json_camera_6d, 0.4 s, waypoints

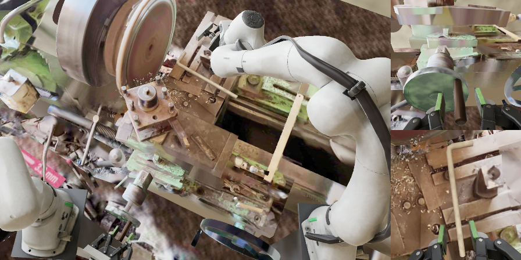R 74 -238 1356, -27 25 93, 55 -75 36, 40. L -240 347 1204, 44 -66 61, 90 34 -27, 52. Camera 1255, 2 -42 -91
{"right": {"position": [0.074, -0.238, 1.356], "rotation": [-0.789, -0.611, -0.068, 0.551, -0.751, 0.363], "gripper": 0.040}, "left": {"position": [-0.240, 0.347, 1.204], "rotation": [0.027, -0.672, -0.740, 0.900, 0.339, -0.274], "gripper": 0.052}}

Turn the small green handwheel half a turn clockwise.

{"right": {"position": [0.074, -0.238, 1.356], "rotation": [-0.791, -0.607, -0.077, 0.546, -0.756, 0.361], "gripper": 0.039}, "left": {"position": [-0.239, 0.346, 1.203], "rotation": [0.027, -0.673, -0.739, 0.900, 0.338, -0.275], "gripper": 0.012}}
